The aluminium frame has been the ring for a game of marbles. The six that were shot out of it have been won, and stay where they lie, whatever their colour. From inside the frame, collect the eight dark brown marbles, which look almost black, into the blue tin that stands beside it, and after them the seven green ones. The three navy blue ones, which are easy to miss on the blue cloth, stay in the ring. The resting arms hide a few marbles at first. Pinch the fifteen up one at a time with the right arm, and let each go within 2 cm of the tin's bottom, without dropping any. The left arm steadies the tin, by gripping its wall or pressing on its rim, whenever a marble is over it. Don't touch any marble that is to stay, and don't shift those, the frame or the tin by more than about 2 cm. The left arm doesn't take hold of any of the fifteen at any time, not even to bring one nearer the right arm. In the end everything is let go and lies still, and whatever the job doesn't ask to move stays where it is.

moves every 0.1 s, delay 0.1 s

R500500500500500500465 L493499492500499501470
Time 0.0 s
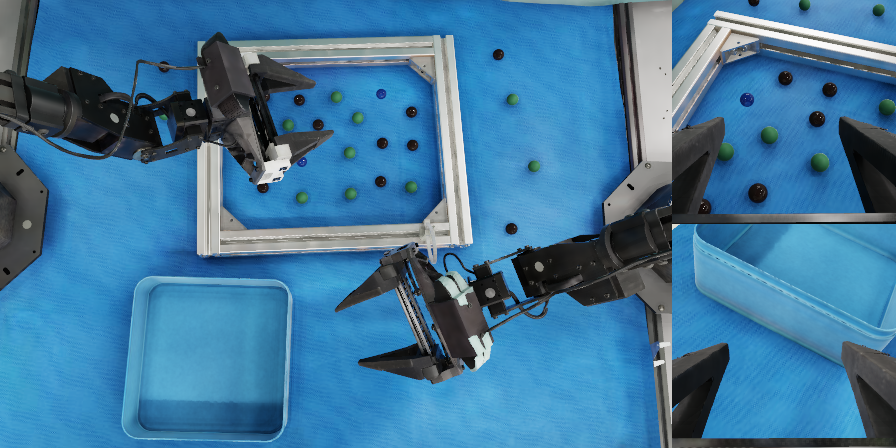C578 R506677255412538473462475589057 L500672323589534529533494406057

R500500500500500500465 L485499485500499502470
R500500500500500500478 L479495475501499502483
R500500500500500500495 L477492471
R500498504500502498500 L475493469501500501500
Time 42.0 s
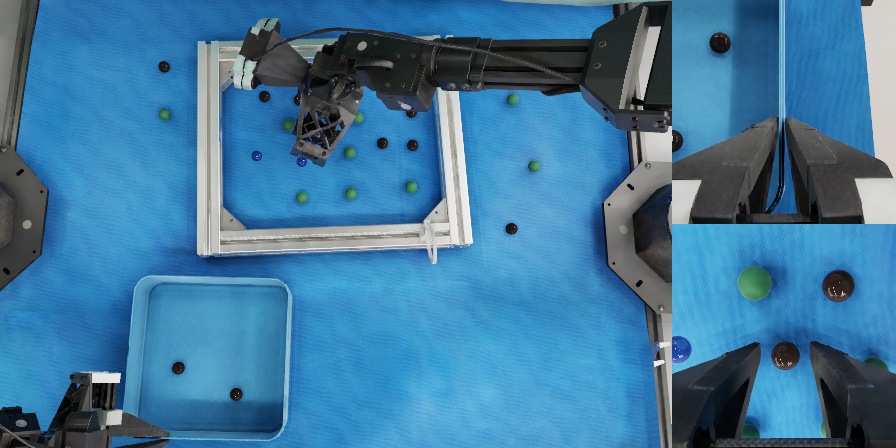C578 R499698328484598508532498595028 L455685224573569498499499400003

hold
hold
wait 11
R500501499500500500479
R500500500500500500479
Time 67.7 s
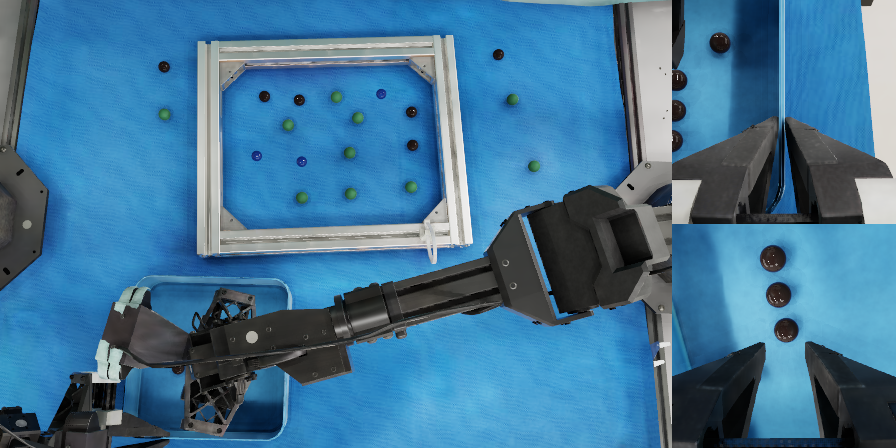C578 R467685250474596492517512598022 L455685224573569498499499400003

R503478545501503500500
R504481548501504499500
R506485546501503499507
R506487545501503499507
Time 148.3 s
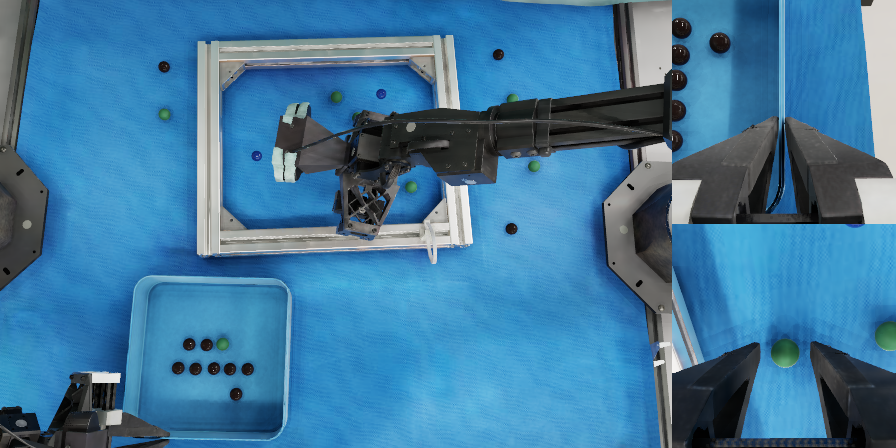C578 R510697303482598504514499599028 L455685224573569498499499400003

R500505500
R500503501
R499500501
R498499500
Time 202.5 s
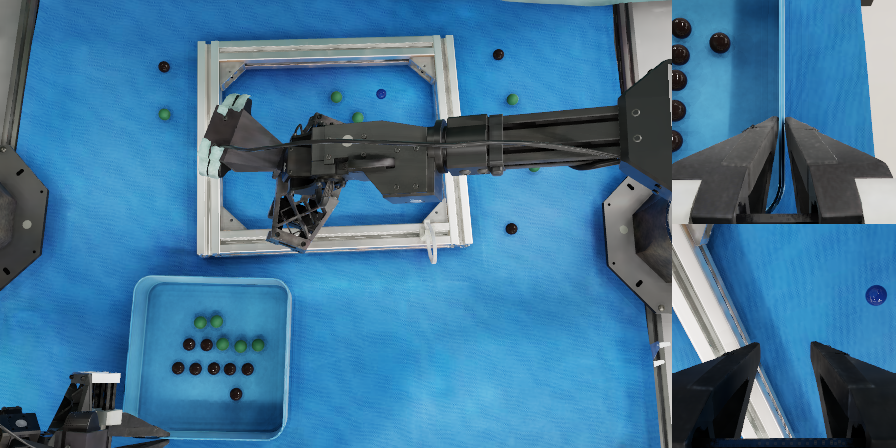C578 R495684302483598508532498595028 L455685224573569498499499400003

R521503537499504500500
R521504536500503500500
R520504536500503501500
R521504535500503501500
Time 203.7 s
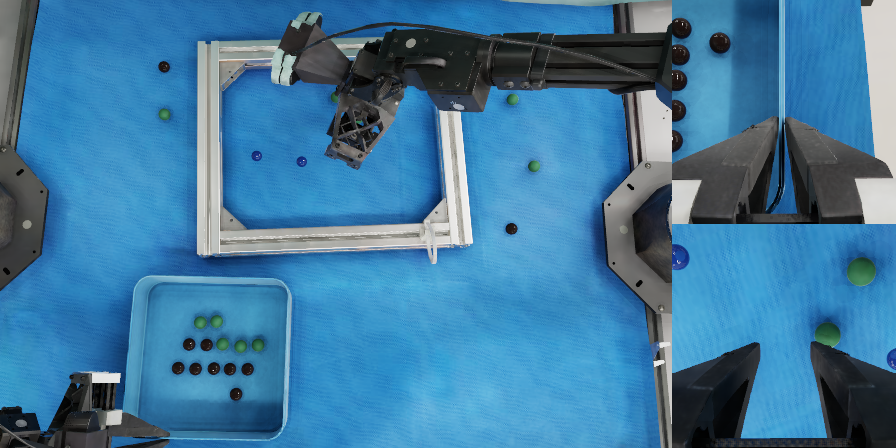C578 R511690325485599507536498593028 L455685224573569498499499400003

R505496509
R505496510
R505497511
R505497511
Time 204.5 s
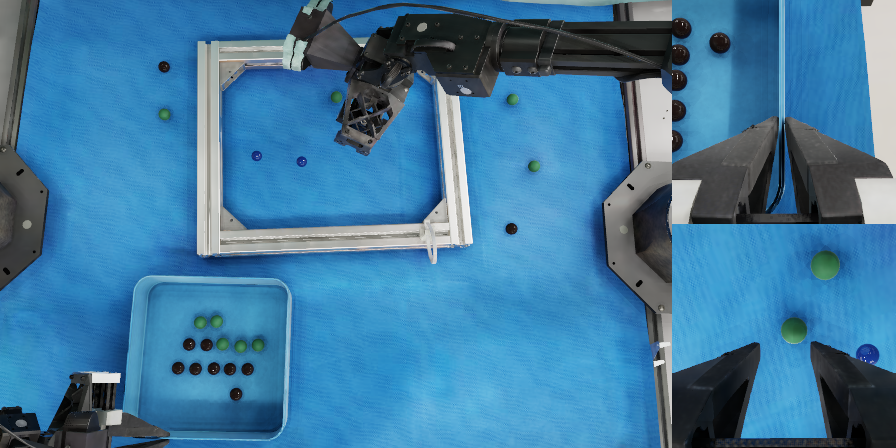C578 R514691329485599507536499593028 L455685224573569498499499400003

R501497504
R501496504
R501497504
R500496503
R501498502
hold
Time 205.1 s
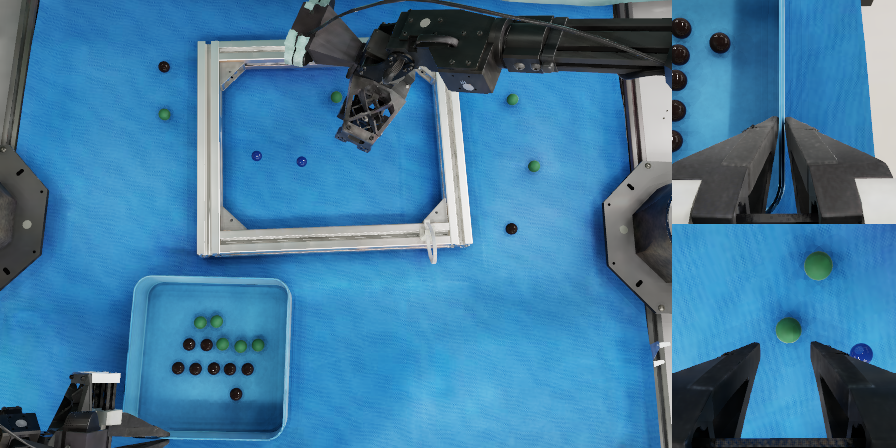C578 R514690330484598508537499593028 L455685224573569498499499400003

hold
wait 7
R499506500
R498512501501501500500
R499513501
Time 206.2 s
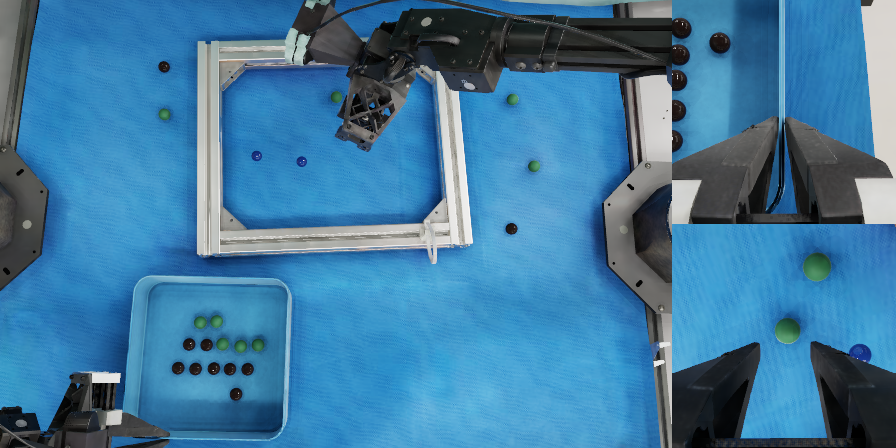C578 R513690330483598508537499593028 L455685224573569498499499400003

R500515500
R501518500
R501519499
R501517499
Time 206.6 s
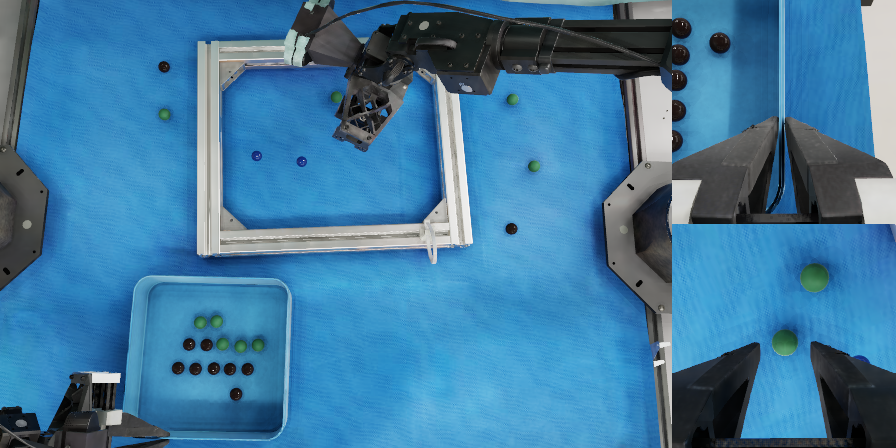C578 R513693331482598509537498593028 L455685224573569498499499400003

R502517499
R501517499
R501517499
R502514499
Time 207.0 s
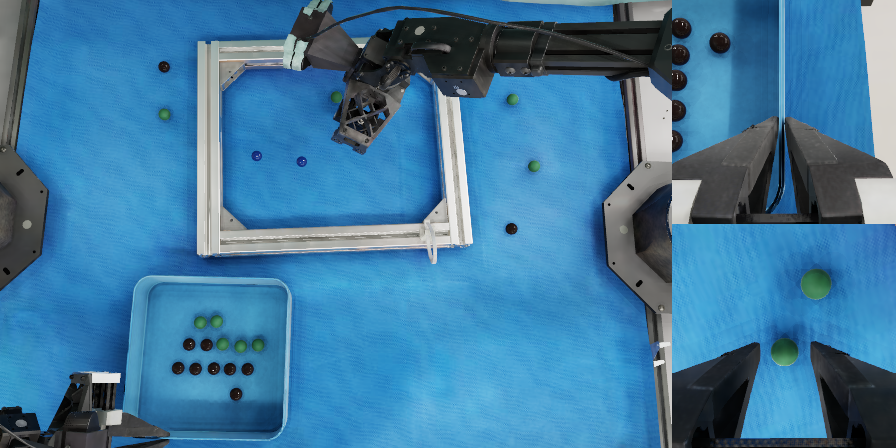C578 R512695331482598509537498593028 L455685224573569498499499400003

R502511499
R502509499
R502509499
R502509499
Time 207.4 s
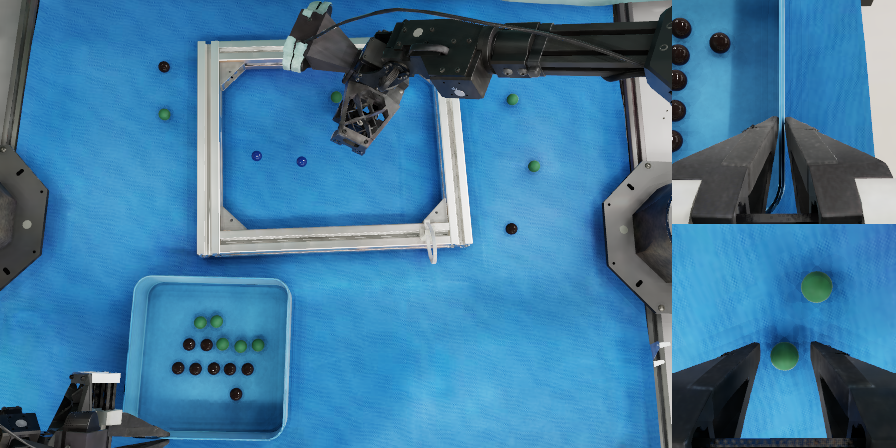C578 R513696331483598509537498593028 L455685224573569498499499400003

R501507499
R500504499
hold
hold
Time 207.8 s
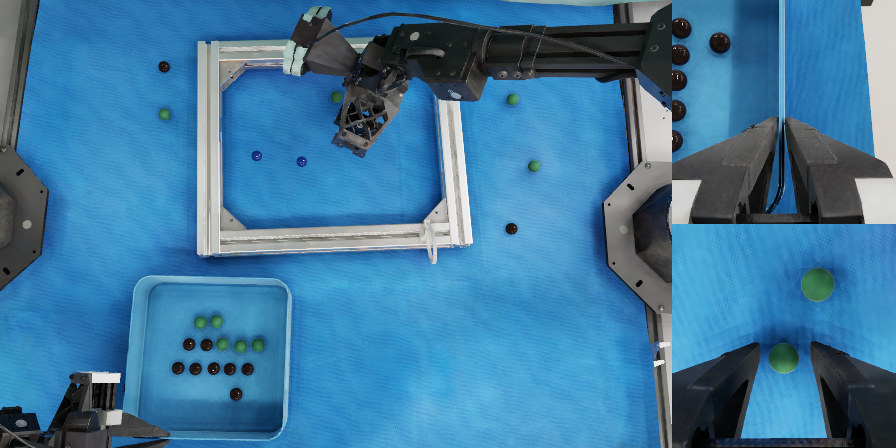C578 R513698331484598508537498593028 L455685224573569498499499400003

hold
hold
R499499500500500500479
R500500499500500500479
R500499500500500500489
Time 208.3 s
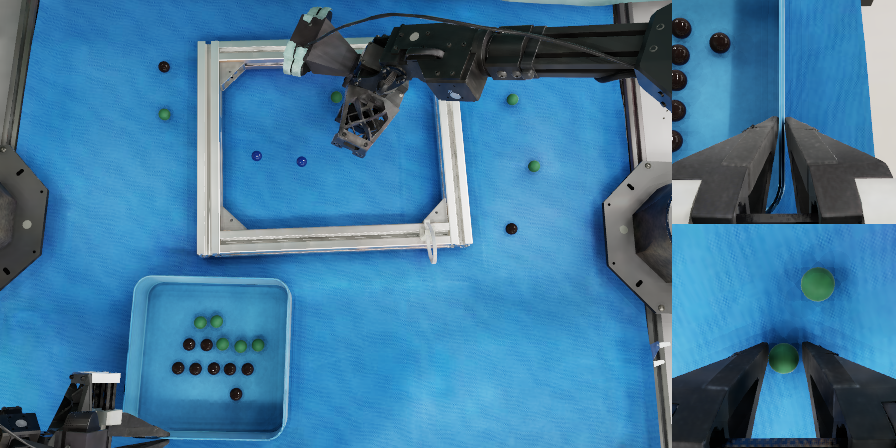C578 R513698331484598508538498593014 L455685224573569498499499400003

R500500500500500500494
R500499500500500500494
R500500499500500500494
R500492500
R500484500
R498472498
R494460497
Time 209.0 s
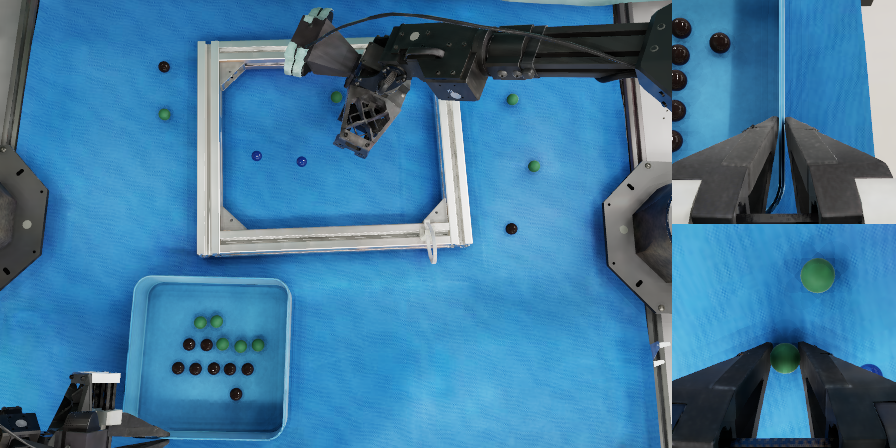C578 R514695330487599507538498592014 L455685224573569498499499400003

R489452491502499503490
R486451485501499503490
R488465487
R492479493
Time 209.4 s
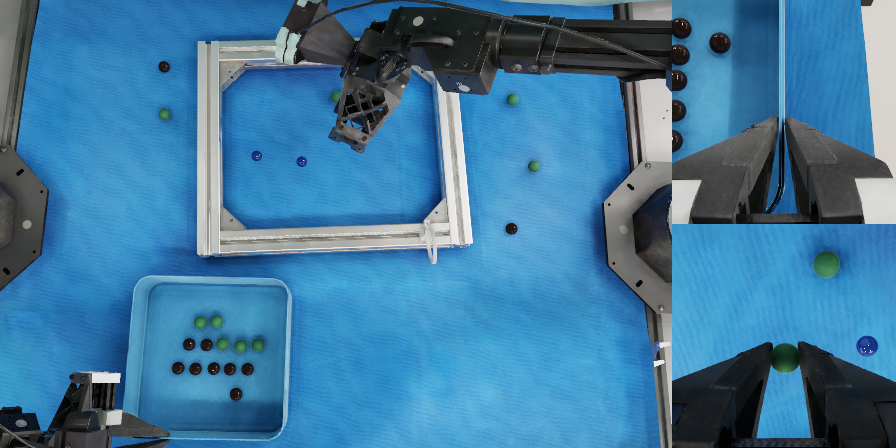C578 R512684327487599508538498593014 L455685224573569498499499400003

R495487499
R496489500
R496489501
R496489501
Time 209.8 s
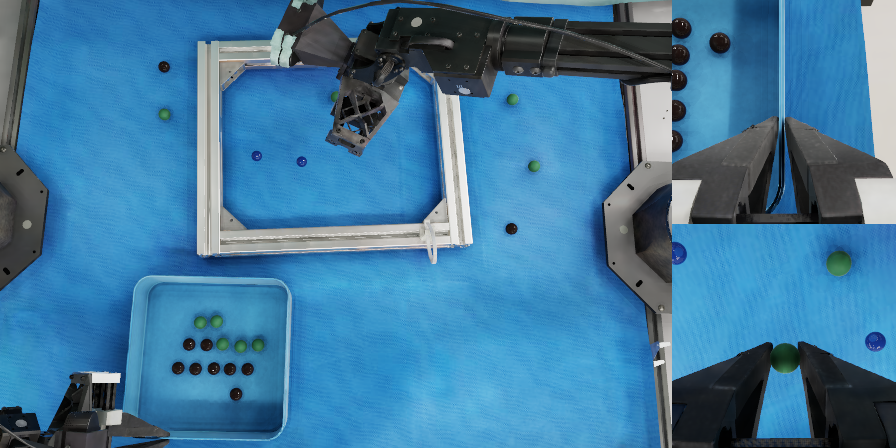C578 R511683326486599508537498593014 L455685224573569498499499400003

R497491501
R498495500
R499498500
hold
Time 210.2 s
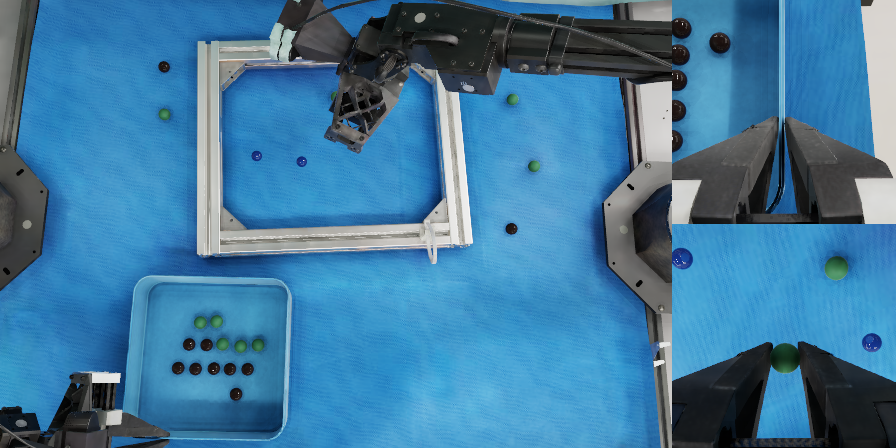C578 R511682326485598508538498593014 L455685224573569498499499400003

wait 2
R494498490
R488497479
R483496469500498499490
R481497464500497498490
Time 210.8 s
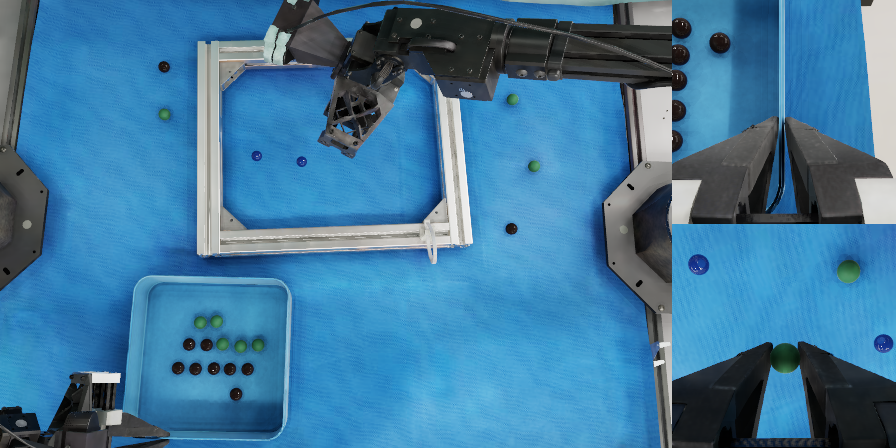C578 R506678320483598509538499592014 L455685224573569498499499400003

R481499464500496498490
R483504465500496497490
R482504465500495497490
R483505465500496497490
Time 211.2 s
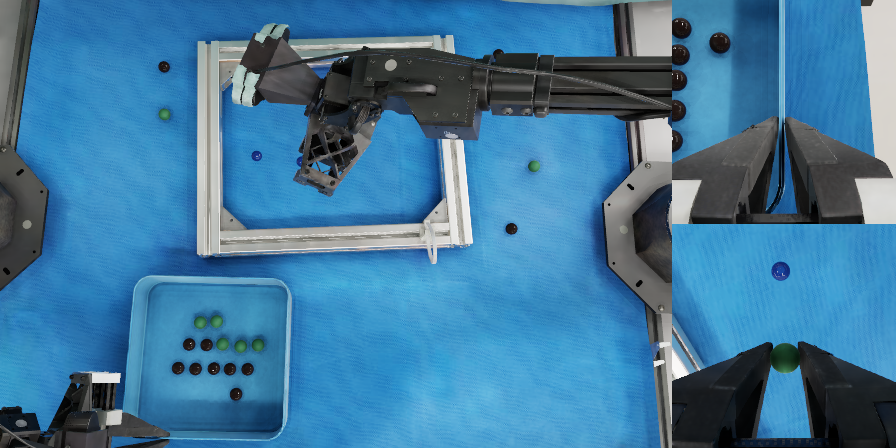C578 R499676308483598508534498594014 L455685224573569498499499400003

R482504465500495497490
R482504466500495497490
R482504465500495497490
R482505465500496497490
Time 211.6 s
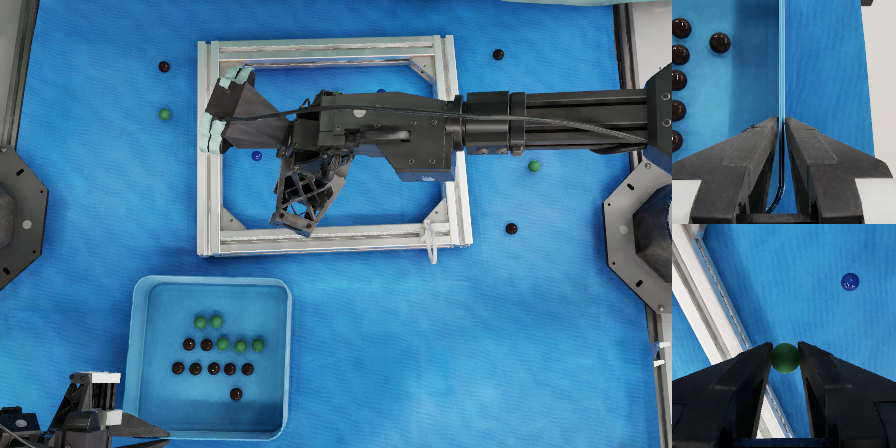C578 R492674298483598507529498596014 L455685224573569498499499400003

R482505465500495497490
R482505466500495497490
R482507465500495497490
R482507465500496497490
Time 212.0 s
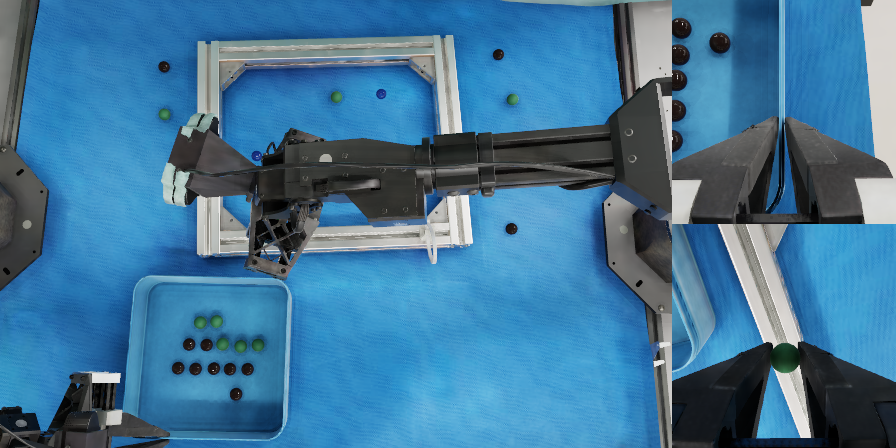C578 R484673284484599506524498597014 L455685224573569498499499400003

R482509464500496497490
R482509464501496497490
R482513465501497497490
R482516465501497498490
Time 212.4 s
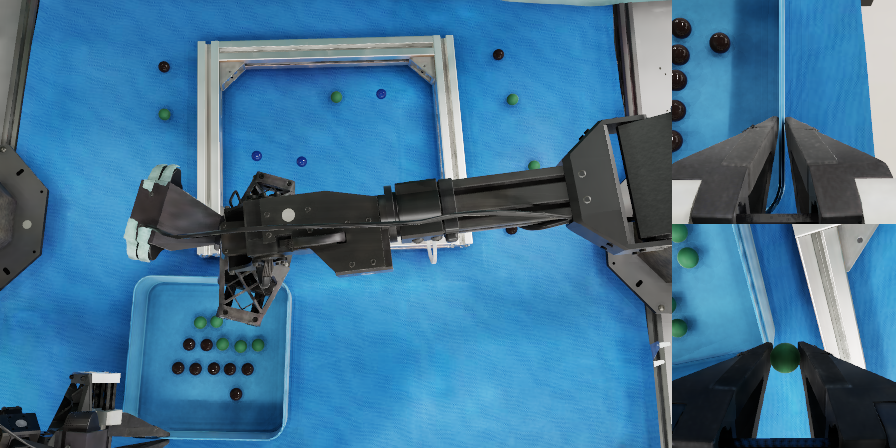C578 R478674274485599505520498598014 L455685224573569498499499400003

R483521469
R485526471
R489533476
R492534483
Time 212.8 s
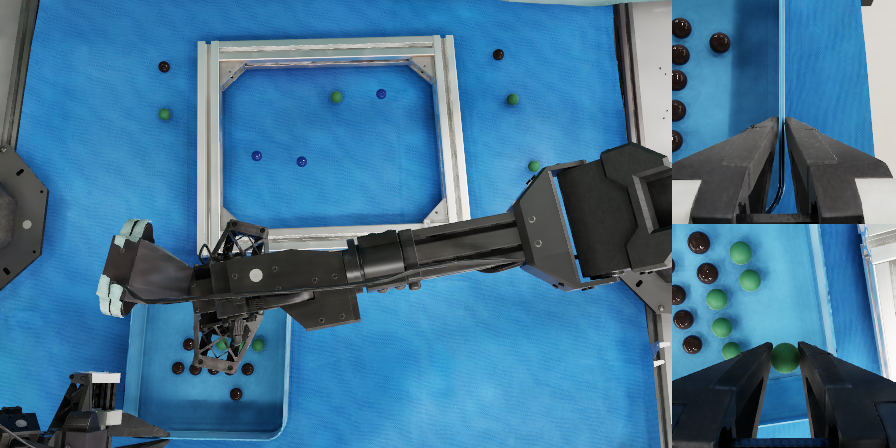C578 R472680263485599505519498598014 L455685224573569498499499400003

R494528489
R497525494
R498523497
R499523497
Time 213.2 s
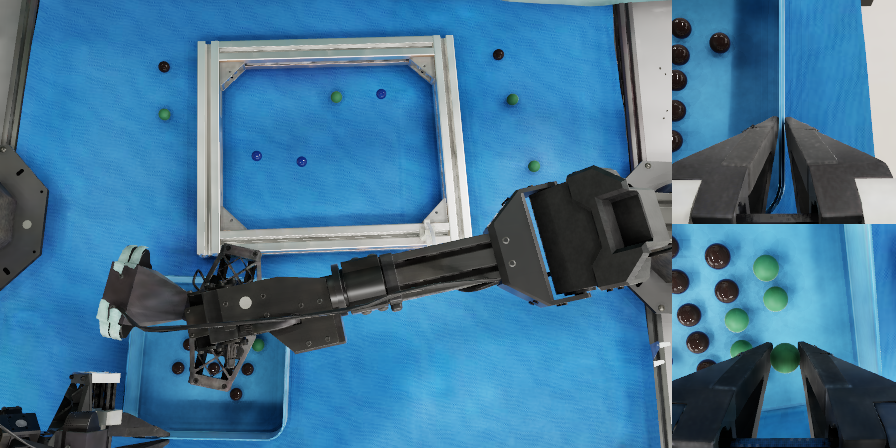C578 R470687261485599505519498598014 L455685224573569498499499400003

R501522497
R502521498
R503520498
R504520499
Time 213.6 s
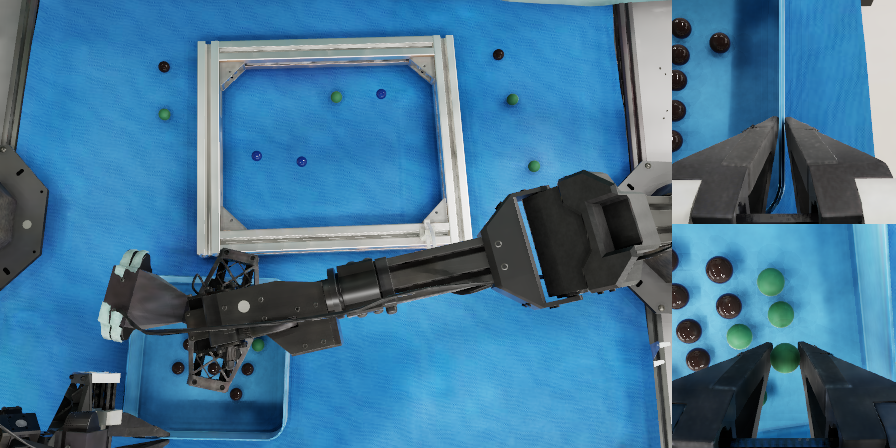C578 R469691260484599505519498598014 L455685224573569498499499400003

R505520499501499497490
R505521499501499497490
R505519500501500497490
R506516499501499497490
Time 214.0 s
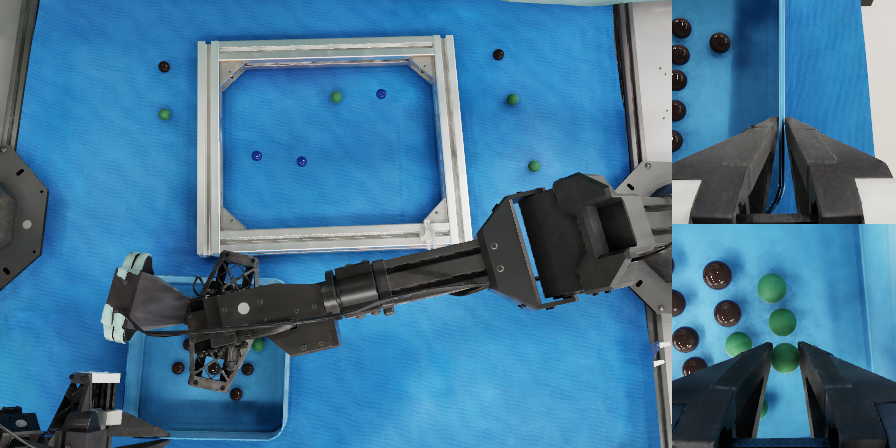C578 R469693260484599505519498598014 L455685224573569498499499400003

R506513500501500497490
R506512500501500497490
R505511499
R506512499501499497490
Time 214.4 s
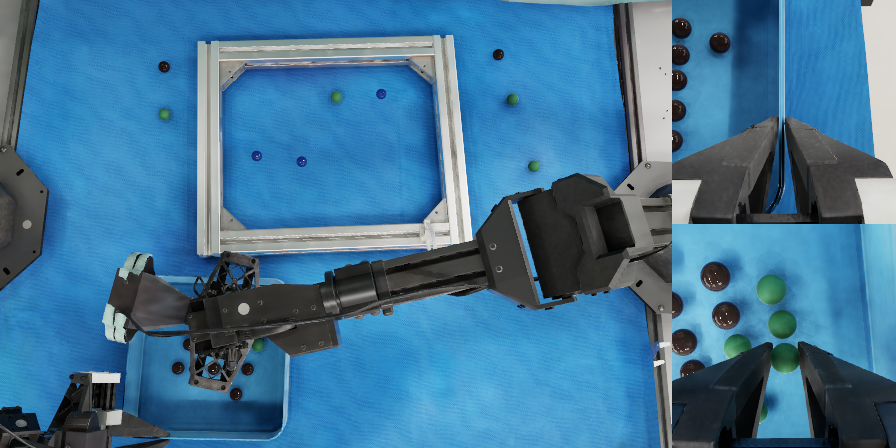C578 R470695260485599505519498598014 L455685224573569498499499400003

R505509500
R502505501
R501503501
hold
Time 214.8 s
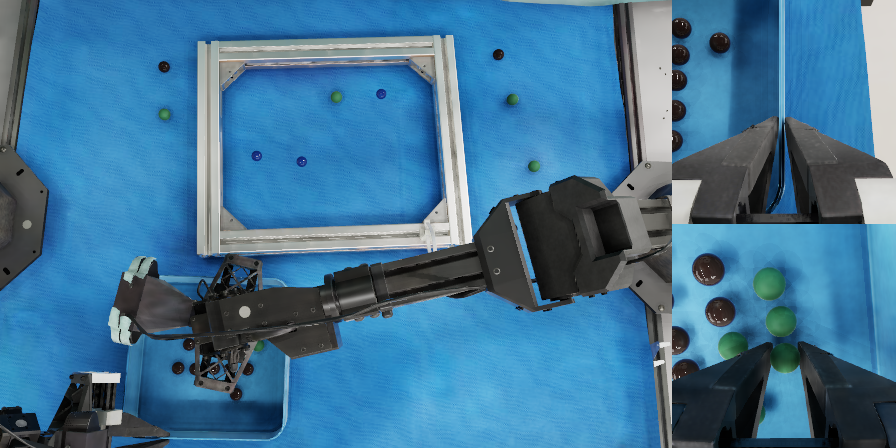C578 R471697260487599506519497598014 L455685224573569498499499400003

hold
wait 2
R499499500500500500514
R500499501500500500509
R499499500500500500506
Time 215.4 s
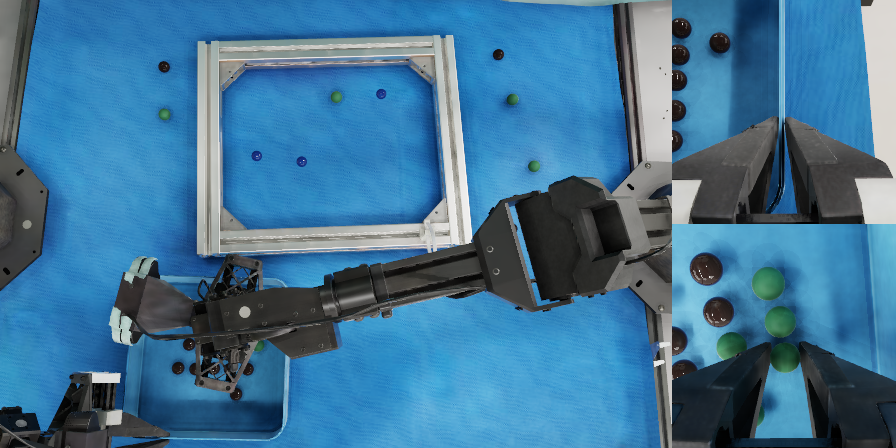C578 R471697260487599506519497598023 L455685224573569498499499400003

hold
hold
hold
R499486500
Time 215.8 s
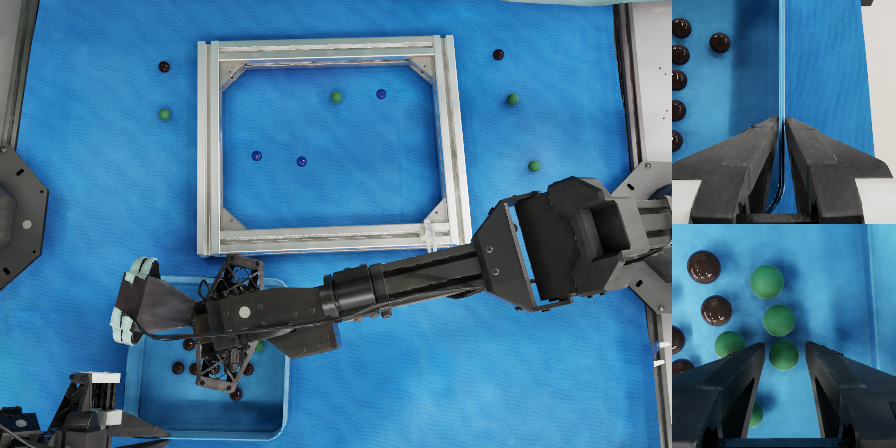C578 R471697260487599506519497598023 L455685224573569498499499400003

R499475501
R501464504
R500454506
R502448513499501503500
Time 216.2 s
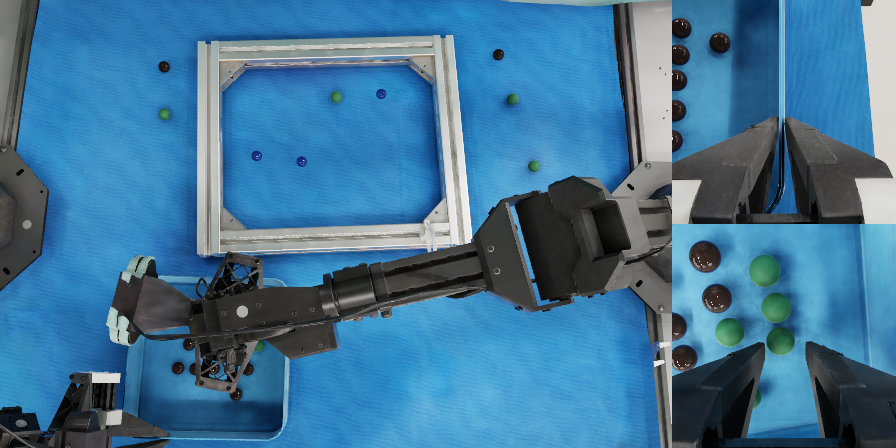C578 R472690260490599506518496598023 L455685224573569498499499400003

R503447519499502504500
R507455530499503504500
R512467537499503502500
R515477541499504502506
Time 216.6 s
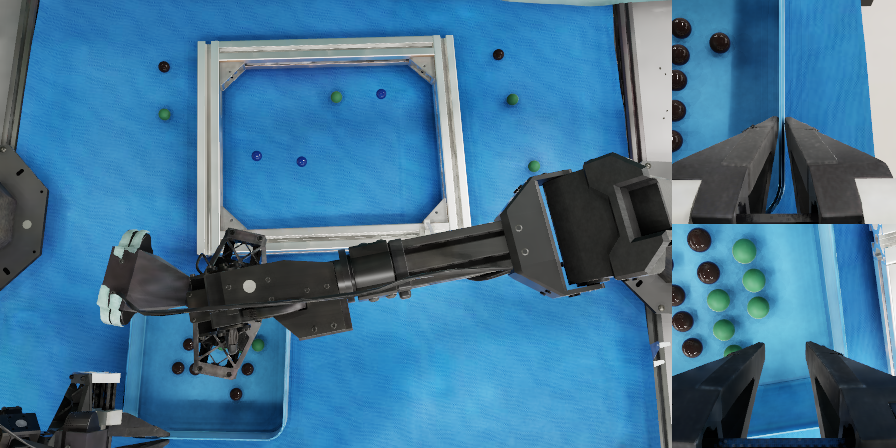C578 R474679267488599506519497598023 L455685224573569498499499400003

R516484541500505502506
R516488540500505503500
R517493539500504502500
R518495539500504502500
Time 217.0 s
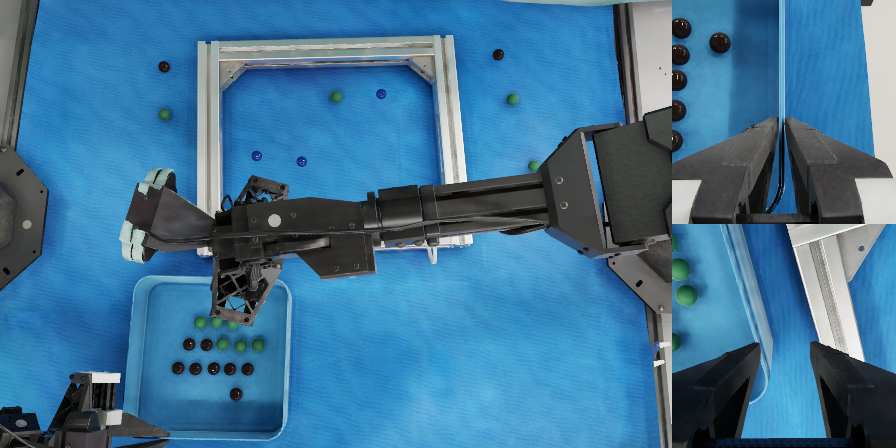C578 R480677280487599506523497597028 L455685224573569498499499400003

R518498539499505502500
R517498539499505502500
R518501539500505502500
R518502539500505502500
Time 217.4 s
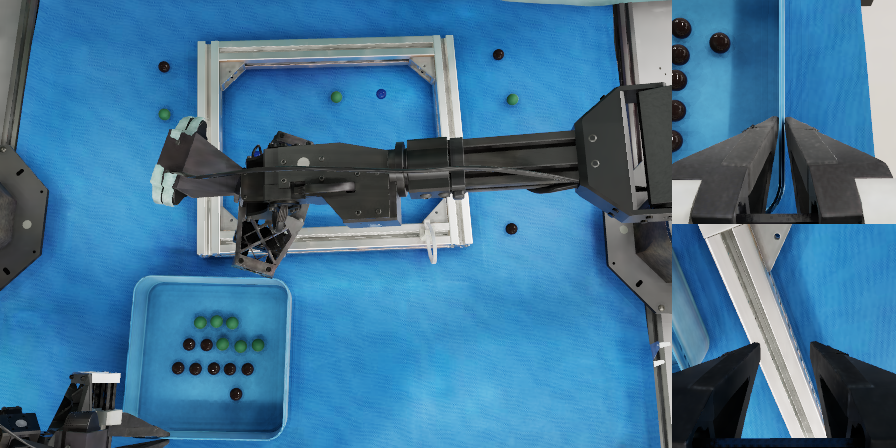C578 R486679295486599507529497596028 L455685224573569498499499400003

R518503538500505502500
R518504539500506501500
R518505538500505501500
R518506537500505501500
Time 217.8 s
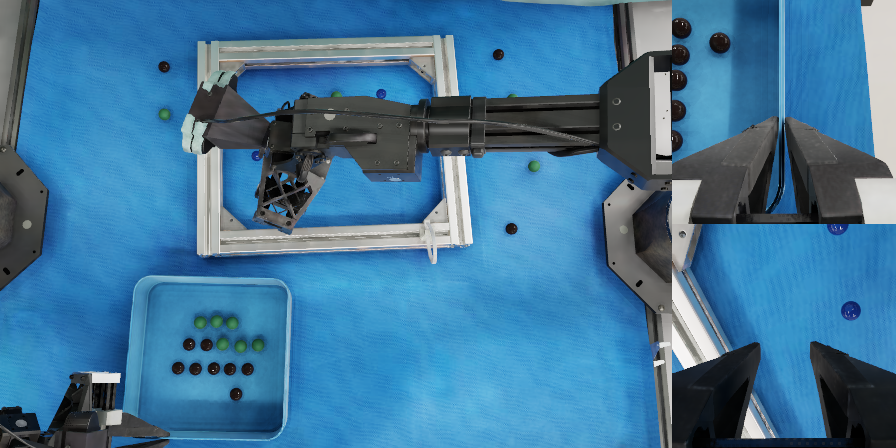C578 R492682307486599508534497594028 L455685224573569498499499400003

R517506537500505502500
R518506537499504502500
R518506538499504502500
R519506538500504501500
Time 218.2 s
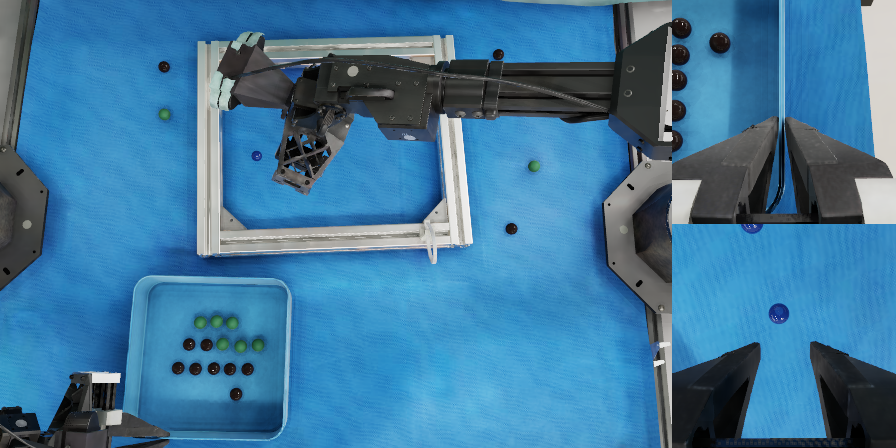C578 R497685318485599508537498593028 L455685224573569498499499400003

R518506536500504501500
R513503524
R512503520
R511502518
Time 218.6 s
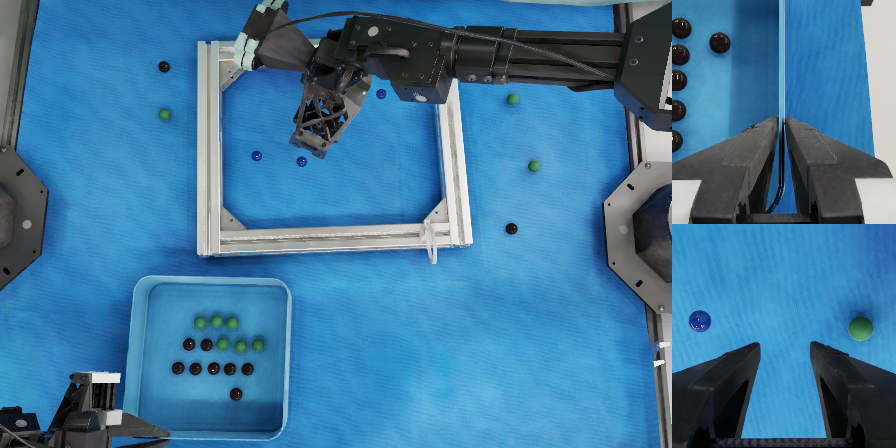C578 R502688328485598509539498592028 L455685224573569498499499400003

R511502517
R510501518
R508501512
R507500509
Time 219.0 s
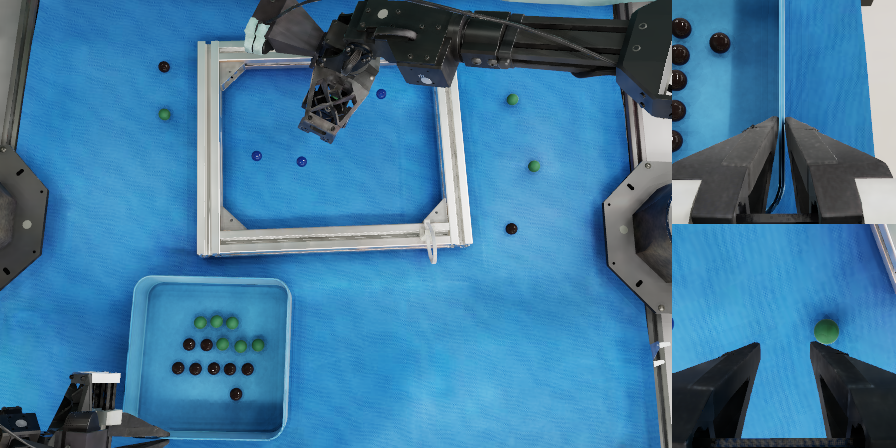C578 R503689333484598509539498592028 L455685224573569498499499400003

R507501508
R507501508
R508502509
R508502509
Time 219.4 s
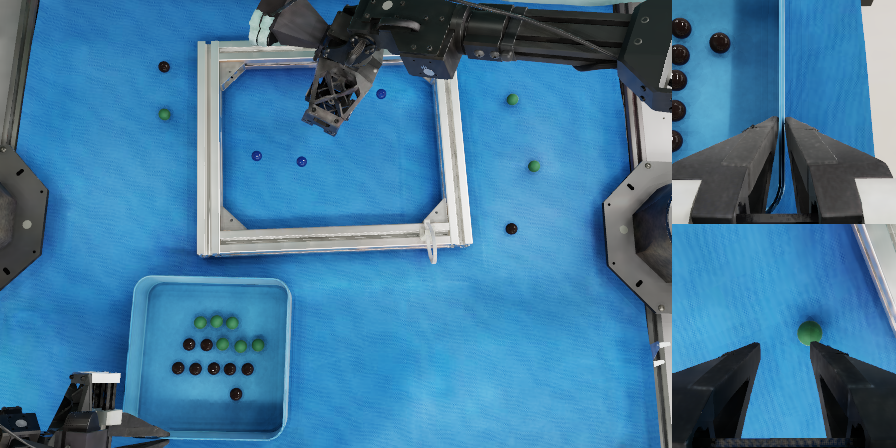C578 R505689336484598509539498592028 L455685224573569498499499400003

R507502509
R506502506
R506502504
R505502501
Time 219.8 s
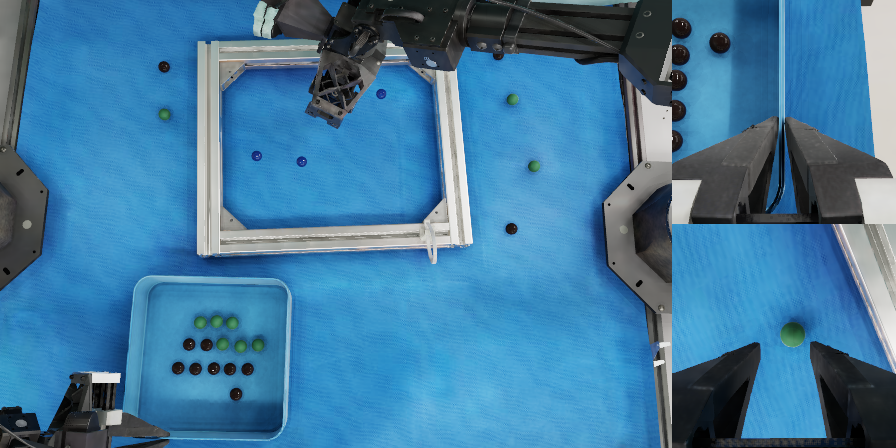C578 R505689337484598509539498592028 L455685224573569498499499400003

R505502500
R504501501
R504501501
R503501501
R502500501
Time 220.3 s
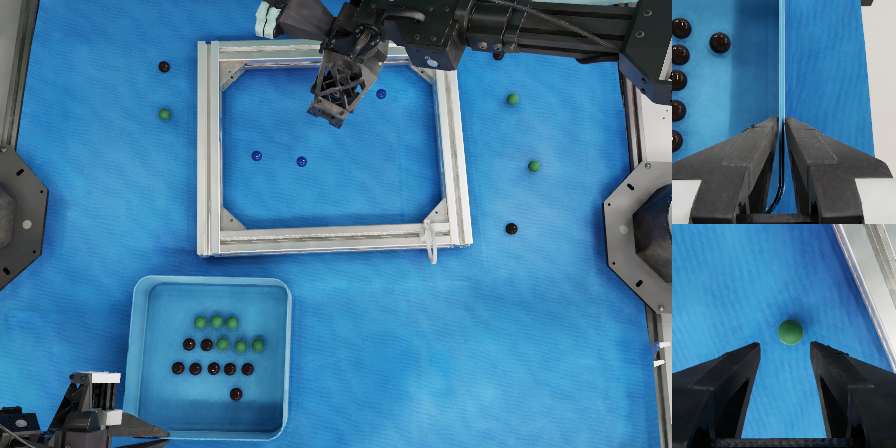C578 R506690337484598508540498592028 L455685224573569498499499400003

hold
R500498500
R500498500
hold
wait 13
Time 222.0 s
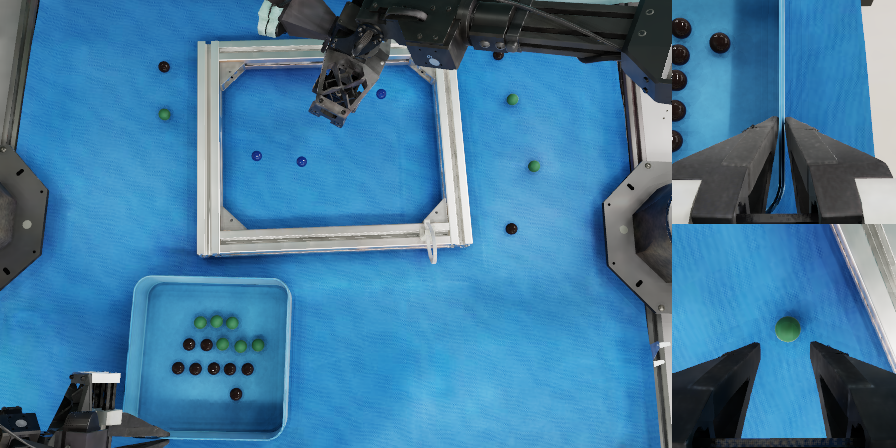C578 R506690337484598508540499592028 L455685224573569498499499400003

R499506501
R499512502500501500500
R499513501
R501516501
R501519500
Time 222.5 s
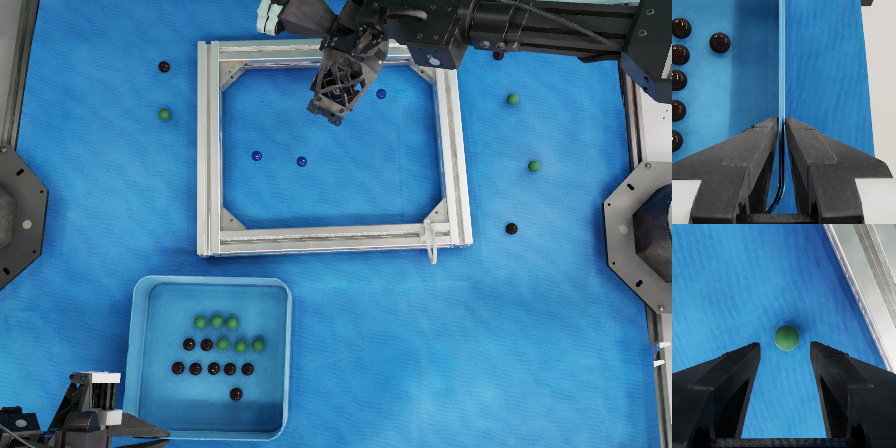C578 R505690338482598510540499592028 L455685224573569498499499400003

R502521499499501497500
R502520500499501497500
R502519499
R501519499
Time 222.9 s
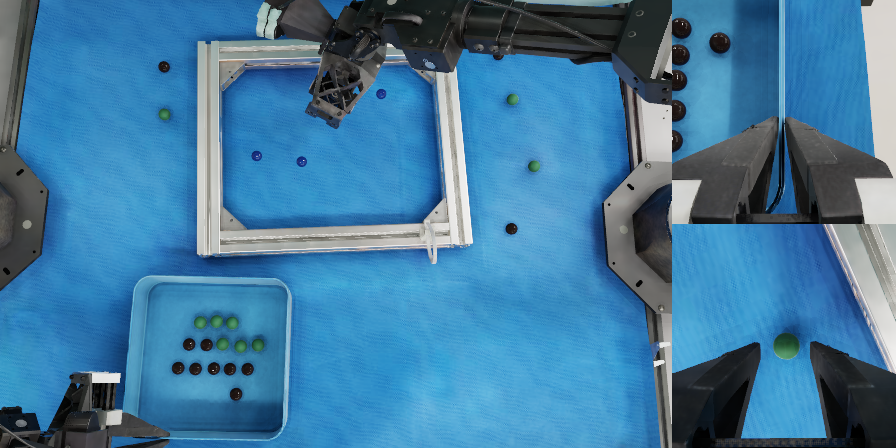C578 R505693338483598509541499591028 L455685224573569498499499400003

R501518500
R502516499
R502512499
R502511499
